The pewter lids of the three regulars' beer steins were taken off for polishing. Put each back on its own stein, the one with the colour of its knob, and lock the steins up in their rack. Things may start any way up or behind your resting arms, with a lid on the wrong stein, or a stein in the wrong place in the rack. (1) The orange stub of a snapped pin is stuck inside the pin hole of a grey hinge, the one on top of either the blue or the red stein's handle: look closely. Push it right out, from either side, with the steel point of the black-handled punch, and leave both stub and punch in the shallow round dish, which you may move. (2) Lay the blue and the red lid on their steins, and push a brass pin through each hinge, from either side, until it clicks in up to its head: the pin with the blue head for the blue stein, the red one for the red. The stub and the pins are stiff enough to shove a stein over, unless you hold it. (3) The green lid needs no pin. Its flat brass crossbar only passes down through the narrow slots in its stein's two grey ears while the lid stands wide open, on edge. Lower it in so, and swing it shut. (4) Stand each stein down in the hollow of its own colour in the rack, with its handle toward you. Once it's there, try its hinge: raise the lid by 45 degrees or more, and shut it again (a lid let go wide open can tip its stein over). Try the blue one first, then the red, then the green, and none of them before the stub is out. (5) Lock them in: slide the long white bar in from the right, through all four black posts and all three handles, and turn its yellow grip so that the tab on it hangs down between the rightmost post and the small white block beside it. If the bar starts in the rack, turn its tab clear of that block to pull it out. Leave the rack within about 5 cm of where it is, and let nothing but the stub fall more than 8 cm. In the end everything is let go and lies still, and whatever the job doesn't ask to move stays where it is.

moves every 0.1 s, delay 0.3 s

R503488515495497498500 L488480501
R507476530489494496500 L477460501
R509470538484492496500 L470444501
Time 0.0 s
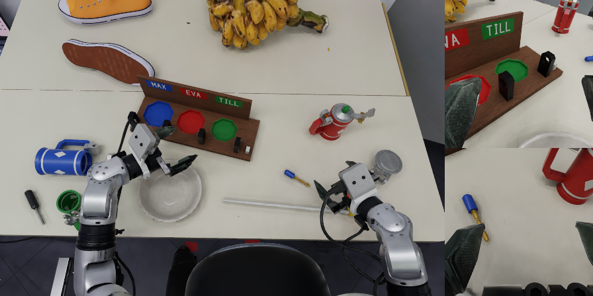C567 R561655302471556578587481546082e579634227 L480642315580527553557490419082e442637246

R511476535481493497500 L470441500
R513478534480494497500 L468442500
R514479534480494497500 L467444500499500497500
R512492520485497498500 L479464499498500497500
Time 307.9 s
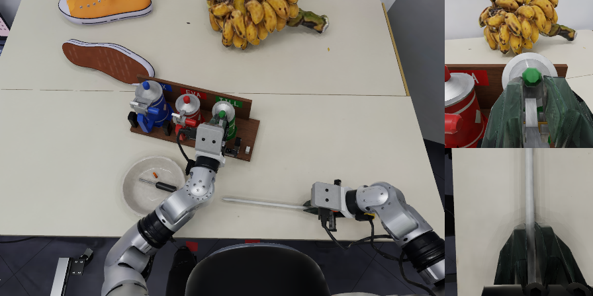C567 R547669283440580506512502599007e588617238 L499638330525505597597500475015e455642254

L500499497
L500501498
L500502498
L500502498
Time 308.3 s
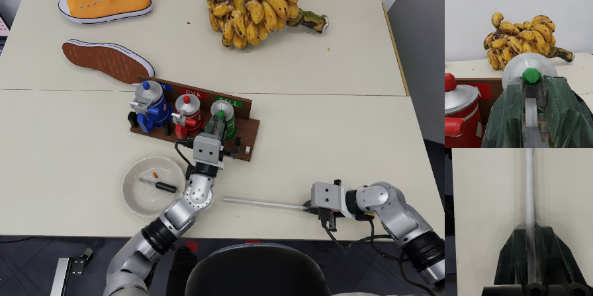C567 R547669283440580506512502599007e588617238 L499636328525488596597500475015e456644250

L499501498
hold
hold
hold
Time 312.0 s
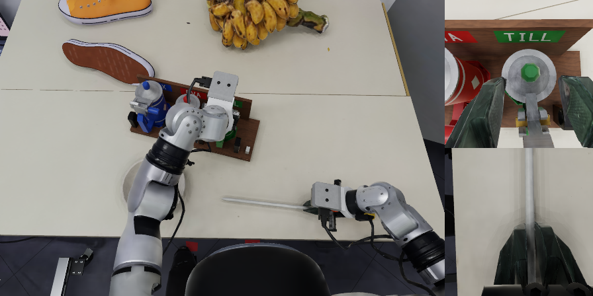C567 R547669283440580506512502599007e588615238 L501645334516580558597500475044e469615276

R511479519518502498493 L518477484503514490500
R515487525523502498493 L521482488504516488500
R519488528525502496493 L523485490504517487500
R521490528525503495493 L520487490504517487500
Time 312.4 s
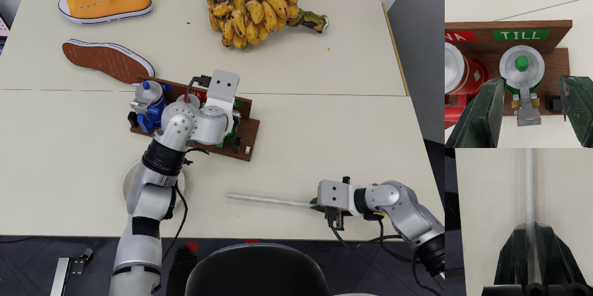C567 R550663284443581512514496599007e589611236 L502638330520578559595498470044e468616276

R521490526525503495493 L515488490504516488500
R521490526525503495493 L509490487503516488500
R521490526525503495493 L505490485503516487500
R521491525524503494493 L497492482502516487500e468503490
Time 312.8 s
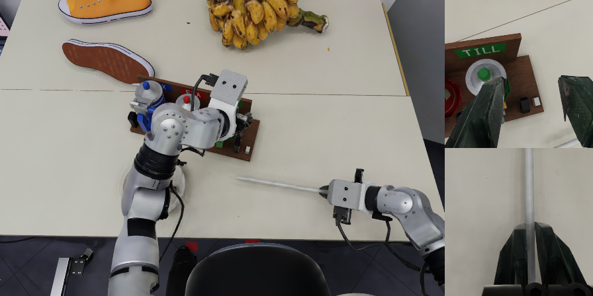C567 R557660293447575538518466592007e589612232 L511632326547569555584484448044e465617275

R521492523523503494493 L493492480502516487500e465502487
R512499520519502495493 L491499477501517486500
R502505518515501496493 L493504474500518485500
R497507510508500498493 L487514479500514486500
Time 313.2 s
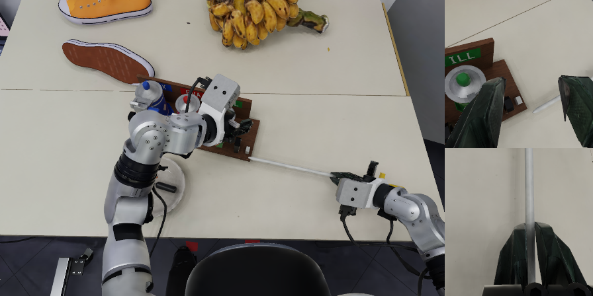C567 R563658301452565558519443580007e589615230 L510629321564560547572475435044e458618273

R498505503 L487521481500511487500
L489521486500509490500
L491518491501506492500
L493516495500504494500
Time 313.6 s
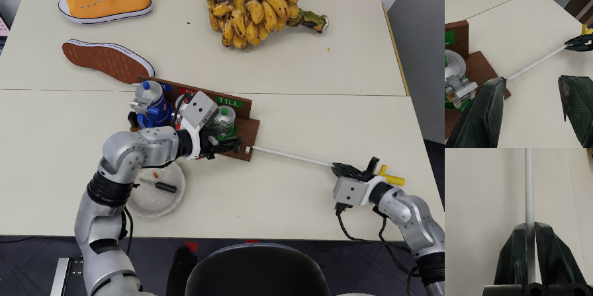C567 R564659306455557569518430570007e587620230 L505634311583547531551461423044e446622264

L493517497499501496500
L493514498500501497500
L493512499
L493511500500500498500
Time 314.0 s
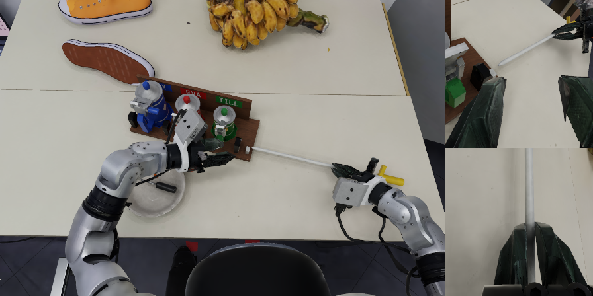C567 R564659306455557569517430569007e587620230 L504640308589539525542456420044e443627259

L494510500
L494510499499499499500
L494509499499500499500
L494509499
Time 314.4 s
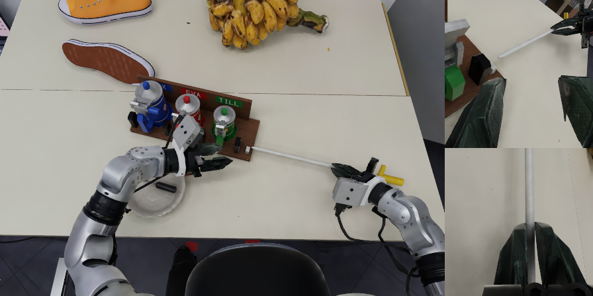C567 R564659306455557569518430569007e587621230 L502643307590537523539455420044e442628257

L494507501
L495505501
L496503501
L497503501
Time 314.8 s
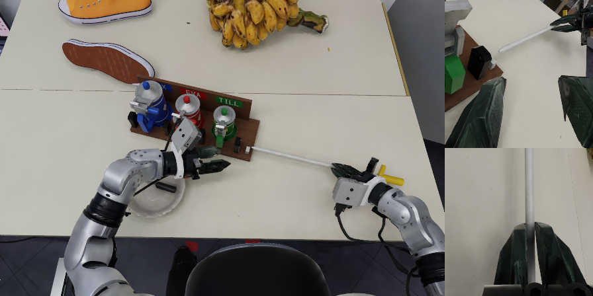C567 R564659306455557569518430569007e587621230 L502646306591536522537454420044e442629256

L497503501
L497501501
L498500501
hold
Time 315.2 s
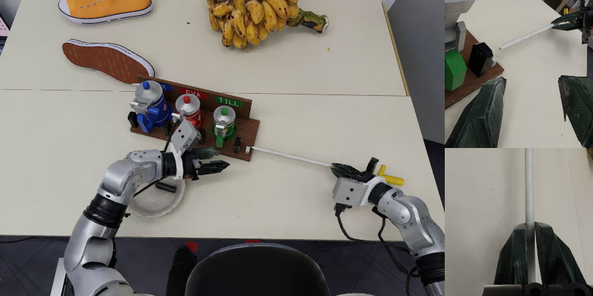C567 R564659306455557569518430569007e587621230 L501646306591536522538454420044e442629255

hold
hold
hold
R498500501
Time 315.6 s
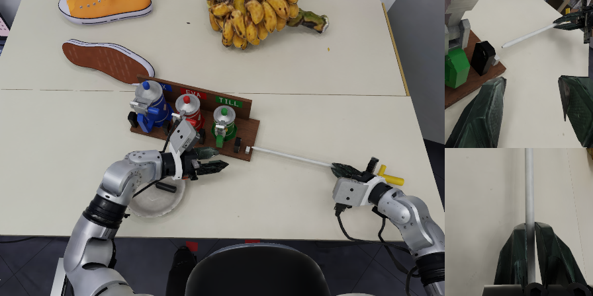C567 R564659306455557569518430569007e587621230 L501646306590536523539454420044e442629255

R495500501
R494501501
R492502500
R492502501499500501493
R492501500
R492501500
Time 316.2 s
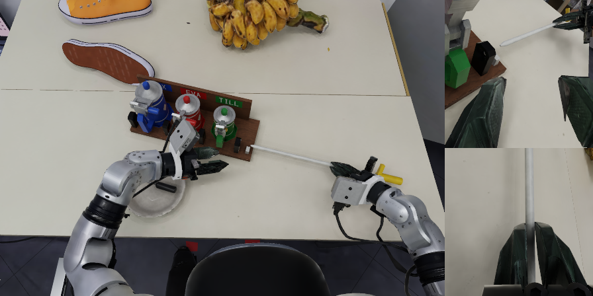C567 R563659307455556570518429569007e587621231 L501646306590536523539454420044e442629255

R491501500
R492502501
R495502500
R497502499
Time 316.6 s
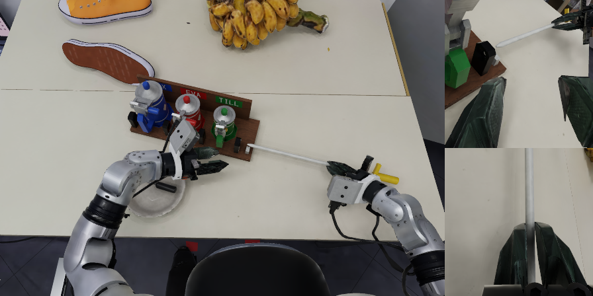C567 R561659307455556570519430569007e587621231 L501646306590536523539454420044e442629255

R495501499
R492501500
R491501501
R491502501
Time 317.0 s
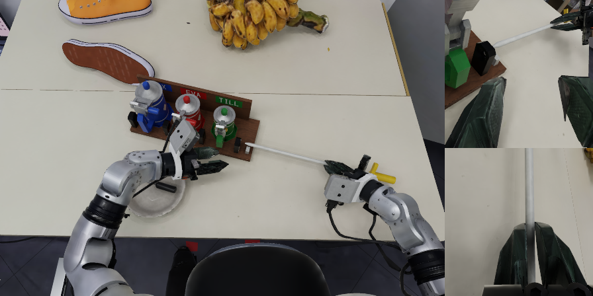C567 R560659308455556570519430569007e587622231 L501646306590536523539454420044e442629255

R491502501
R491502501
R491502501
R491502501
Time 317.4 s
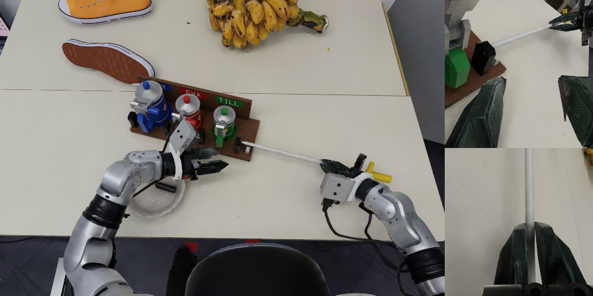C567 R557659309455556570520430569007e587622232 L501646306590536523539454420044e442629255

R491500501
R494501500
R497501499
R498500499
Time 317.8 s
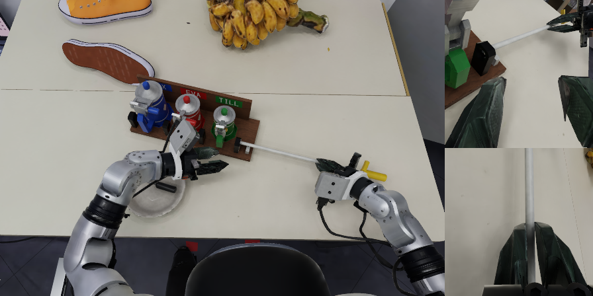C567 R555659309455556569520431569007e586623233 L501646306590536523539454420044e442629255

R498500500
R498500500
hold
hold
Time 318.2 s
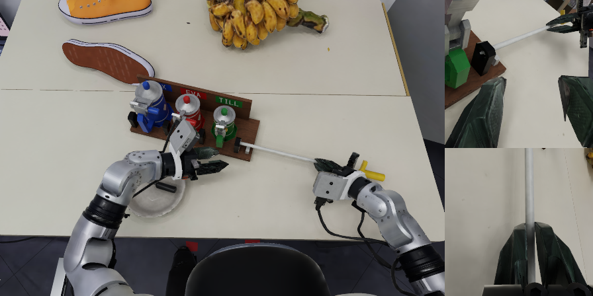C567 R554659309455556569520431569007e586623233 L501646306590536523539454420044e442629255

hold
hold
hold
R497500501497500501493
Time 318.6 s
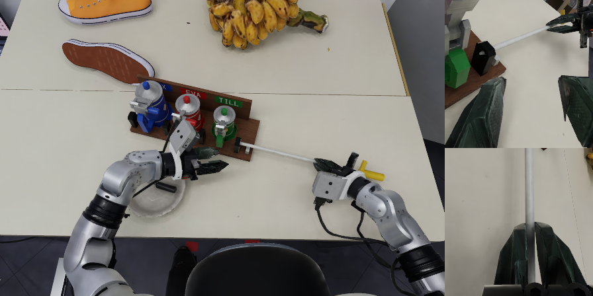C567 R554659309455556569519430569007e586623234 L501646306590536523539454420044e442629255

R494500502494500502493
R493501502491501503493
R493502501489501504493
R495502501491501504493
R495501501491501503493
R495501501491501503493
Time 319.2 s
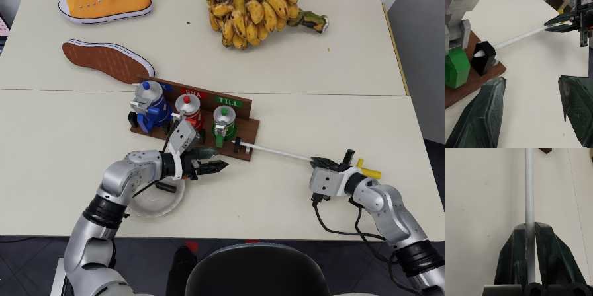C567 R551659310453561564520436575007e586624236 L501646306590536523539454420044e442629255

R494501502491501503493
R493500502491501503493
R493501502491501504493
R496501501493501503493
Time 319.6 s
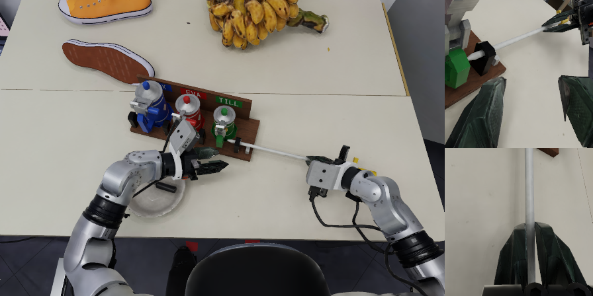C567 R549659311452566558521445580007e585624240 L501646306590536523539454420044e442629255

R496501501494501503493
R495500502493501503493
R493500502491501504493
R493500502491501504493
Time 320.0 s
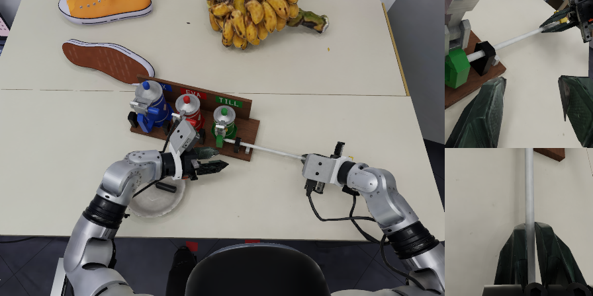C567 R546659311450569552523452585007e585624244 L501646306590536523539454420044e442629255

R493500502491501504493
R495500502494501503493
R495500502494501503493
R494500503493501503493
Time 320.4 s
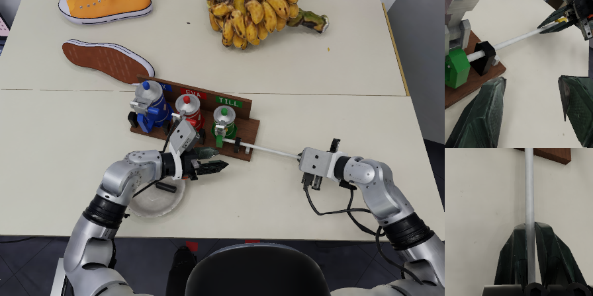C567 R544659312448572545524461589007e583624247 L501646306590536523539454420044e442629255

R493499503492500503493
R493499503491501503493
R493499503491501504493
R495500502494501503493
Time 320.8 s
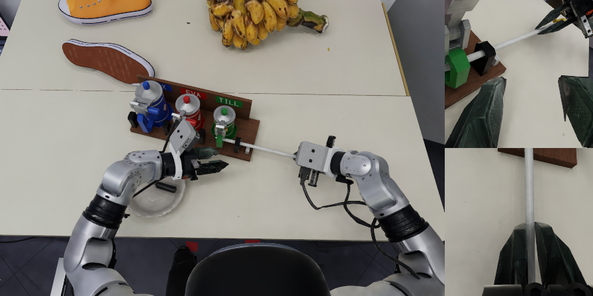C567 R541659312446575539525469592007e582624251 L501646306590536523539454420044e442629255

R498500502497501502493
hold
hold
hold
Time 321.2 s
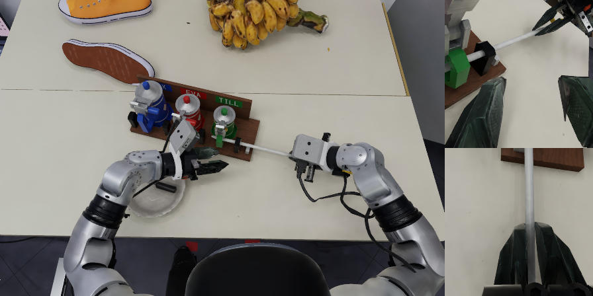C567 R539659313445576534525476594007e581624254 L501646306590536523539454420044e442629255

R500498501
hold
hold
R500498501
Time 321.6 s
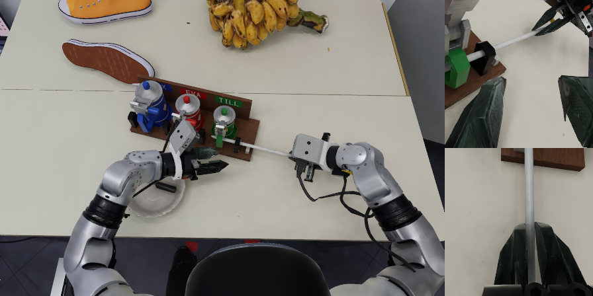C567 R539659313444576533526478594007e580624254 L501646306590536523539454420044e442629255

R500498501
R500499501
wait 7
R497499501498500500507
R494499501496501499500
R492500500494502499500
R493503497492502499500
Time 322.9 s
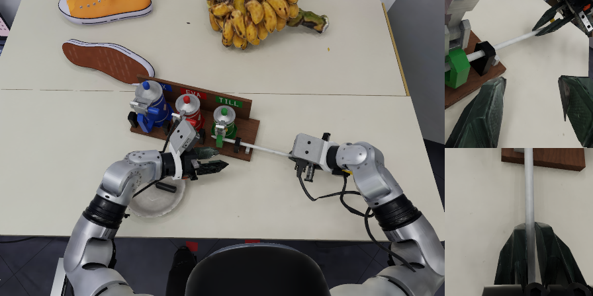C567 R539658313444576533526478594007e580624255 L501646306590536523539454420044e442629255

R493504496492502499500
R495504496493501499500
R495505497495500499500
R494505498497500499500
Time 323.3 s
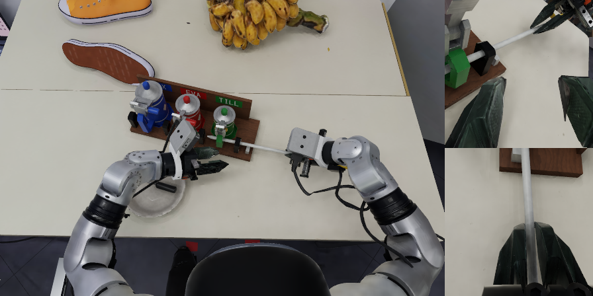C567 R537657314445578531528482594008e579623258 L501646306590536523539454420044e442629255

R493505499
R493505499
R492504499
R492503499
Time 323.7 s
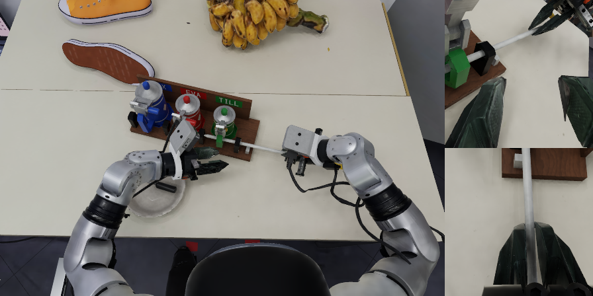C567 R534657314445579529529485595008e577623260 L501646306590536523539454420044e442629255

R494503499
R494503500
R492503500
R491502501
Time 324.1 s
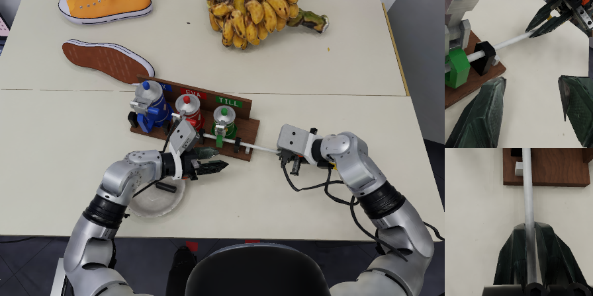C567 R532657314445579529529486595008e576624261 L501646306590536523539454420044e442629255

R491502501
R492502501
R491502501
R494502501
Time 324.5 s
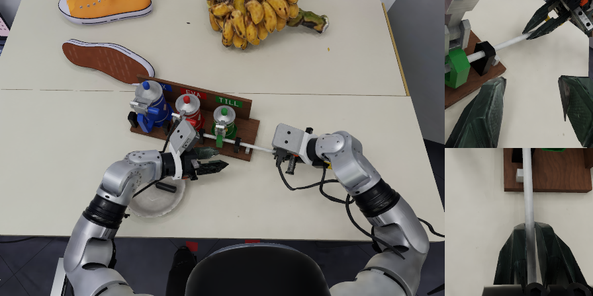C567 R529658315446579528529486595008e575624262 L501646306590536523539454420044e442629255

R494502501
R493502501
R492502502
R492502502
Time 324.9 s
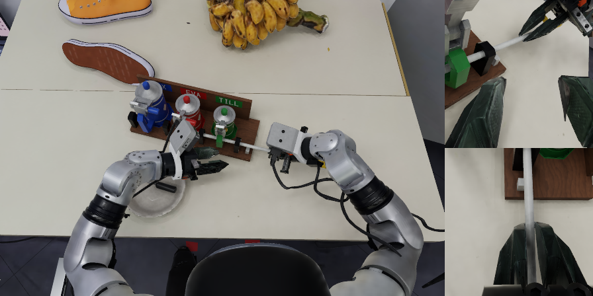C567 R527658315445579528529486595008e573624264 L501646306590536523539454420044e442629255

R492502502
R492502502
R494502501
R494502501
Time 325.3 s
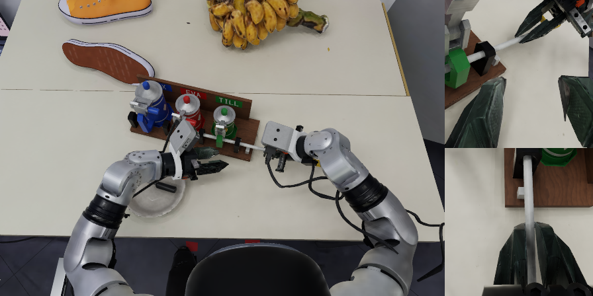C567 R524658316445579528529486595008e571625265 L501646306590536523539454420044e442629255

R493502501
R492502502
R492501502
R492501502
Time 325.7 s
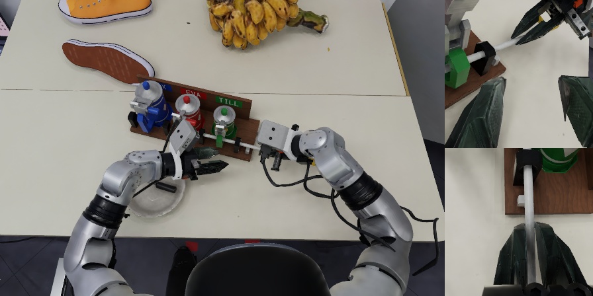C567 R522658317445579528529486595008e570625267 L501646306590536523539454420044e442629255

R492501502
R494501501
R496501500
R498501500
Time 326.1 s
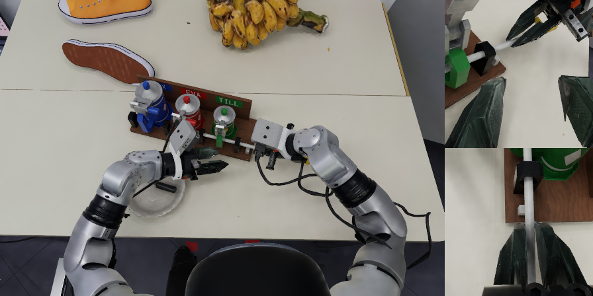C567 R519658317445579528529487595008e568625268 L501646306590536523539454420044e442629255

R498501500
hold
hold
hold
hold
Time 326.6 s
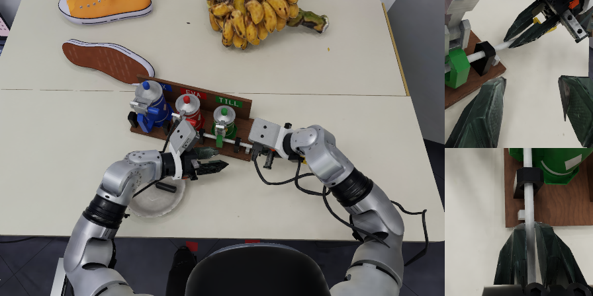C567 R518658318446579528529486595008e567625269 L501646306590536523539454420044e442629255

R501501499
hold
hold
R501501500499500500526
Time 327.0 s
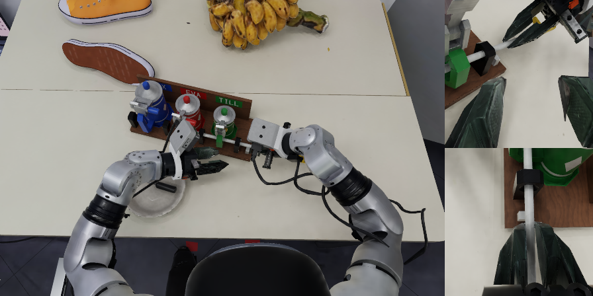C567 R518658318446579528528486595008e567625269 L501646306590536523539454420044e442629255

R501501500500500500526
R501501500500500500516
hold
R500501498
hold
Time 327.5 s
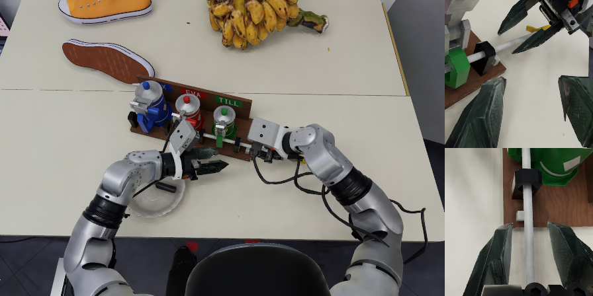C567 R518658318446579528528486595032e567625269 L501646306590536523539454420044e442629255

hold
hold
hold
hold
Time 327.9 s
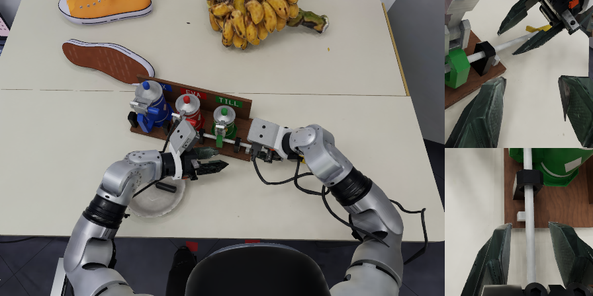C567 R518658318446579528528486595033e567625269 L501646306590536523539454420044e441629255

hold
R508489496 L495503502502494503490
R517478491 L490506504504487507490
R526480487506500500510 L488507505505483510494
R529489484511498500510 L489504506505483509500
R520493489511497500506 L492502504504489506500
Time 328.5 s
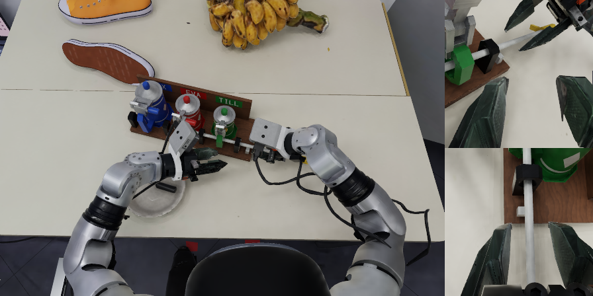C567 R522655317448580529529484594033e570624266 L499649307587540530547457423035e441630253

R519491493515496500500 L492504504503489506500
R525495493518497500500 L492506505502488508500
R525497493516498499500 L493506503501489507500
R523492495519497499500 L494507504501488506500
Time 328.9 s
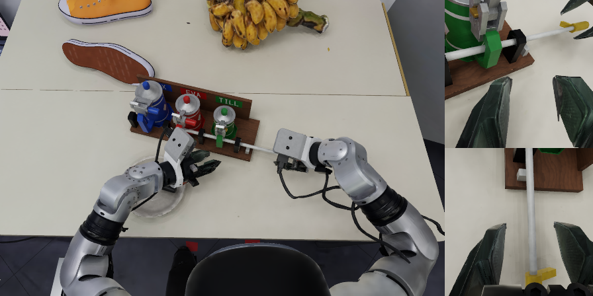C567 R532654312449578537527474593043e579623257 L495651309576547546563466430034e440632249

R528493494520497499500 L492509505502486507500
R528495494518497498500 L494507504502489506500
R527491497519497498500 L493506506502489506500
R529494497518498498500 L493507508502489506500
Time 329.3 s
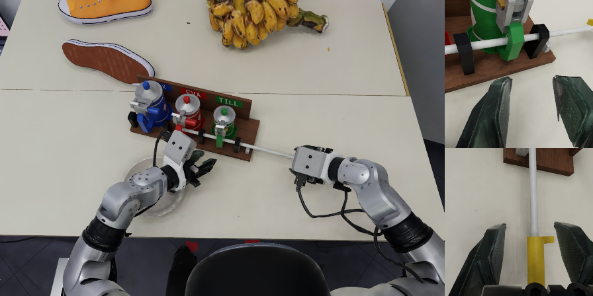C567 R542656308449572547526461588043e584622246 L493653310564552557575473440034e441634248

R529496495517499498500e499503474 L494507507502489506500
R520494499513499499500e498505484 L495506504502493505500
R510495501507500499500 L494507506503492506500
R505497502503500499500 L493508509504490507500
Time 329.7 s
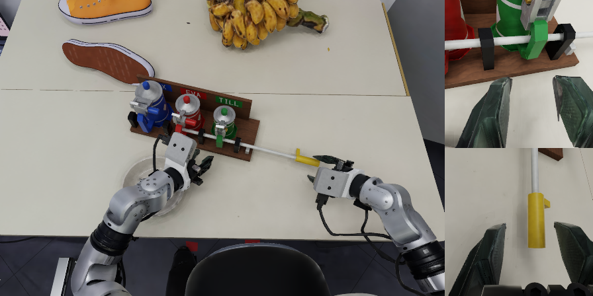C567 R552656305449563558523445580043e587621234 L490655313552554566585480450034e443637247

R503501500 L493507511505489507500
R503501500 L495505506503493505500
R503501500 L495505505502494504500
R503501500 L496506505502494504500
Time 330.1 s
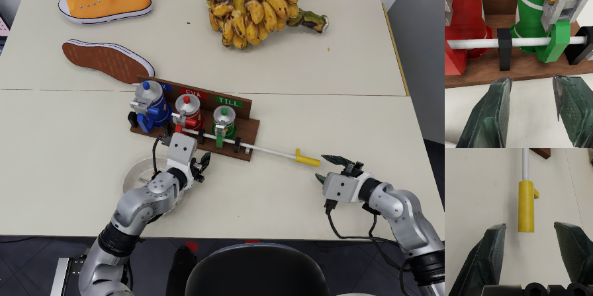C567 R555655305448558563521438575043e587622231 L488657316540554574591487460034e445639247

R502501500 L496506506502494504500
L495506506502494505500
L495506506502494505500
L497504506503495504500
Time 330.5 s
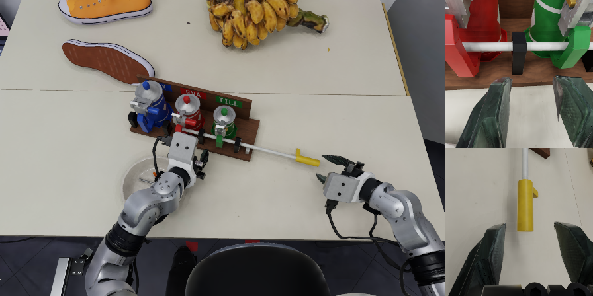C567 R555655305449558563521437575043e587622231 L486658319531553579594493468034e447641247

L499502503502497502500
hold
hold
L502501499
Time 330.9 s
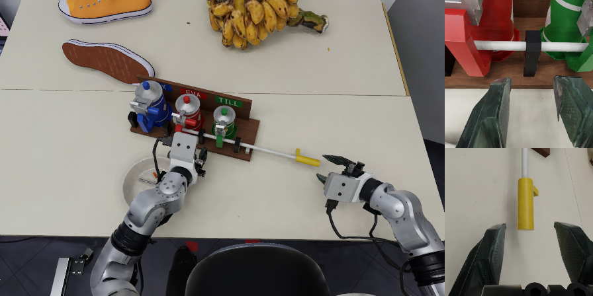C567 R555655305449558563522437575043e587622231 L484659320523553582597497474034e449641248

L502501499
hold
hold
hold
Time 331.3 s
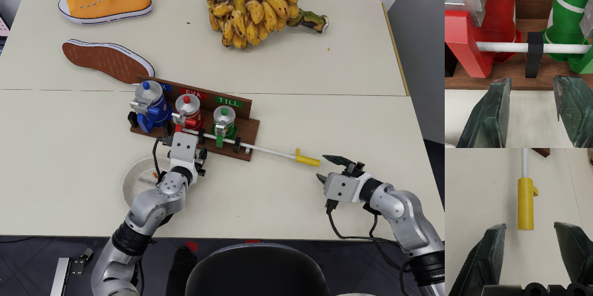C567 R555655305449558563522437575043e587622231 L484659320523553582597497474034e449642248

hold
R495505504 L502502504
R491508507 L503504508
R491509507 L502505508
R493510506 L502506508
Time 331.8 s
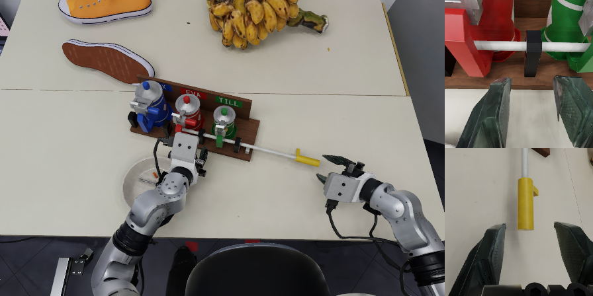C567 R555655305448558563522437575043e587623231 L485660320523552582597498474034e449642248

R494509506 L502505509
R494508506 L502505509
R496505504 L501504506
R497504504 L502503506
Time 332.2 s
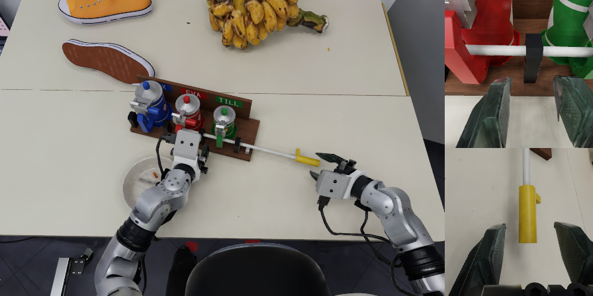C567 R552658308448557563522437575043e586625233 L486661323523553582597498474034e450642249

R496504505 L502503507
R496505505 L502503508
R496505505 L502503507
R498503503 L502502505
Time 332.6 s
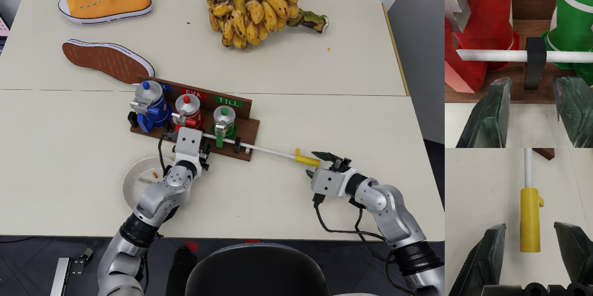C567 R550660309448558563522438575043e585626235 L486663326523553582597498474034e452642251

R498501502 L501501502
R499500501500500500460 L500500501500501501466
R499499501500500500460 L500499501500501501466
R499499501501500500471 L500499501500501501481
